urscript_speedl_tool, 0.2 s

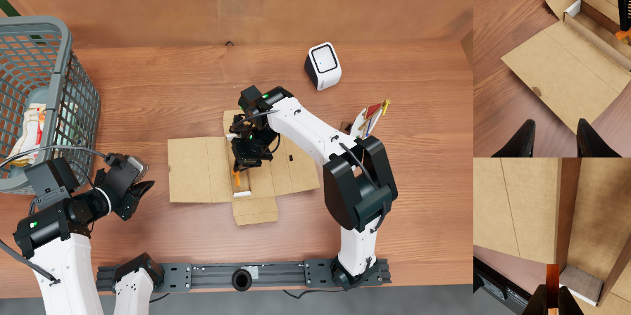R 5 715 213, -42 82 -39, 86 50 12, 9. L -211 603 150, 44 71 55, 78 0 -62, 27. Camera 793, 0 95 33, 100 0 0

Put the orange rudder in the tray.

speedl(in_tool([0.003, 0.027, 0.044, 0.00, 0.00, 0.00]), a=5) # right
rq_move(241) # right
speedl(in_tool([0.000, 0.000, 0.000, 0.00, 0.00, 0.00]), a=5) # left
rq_move(182) # left
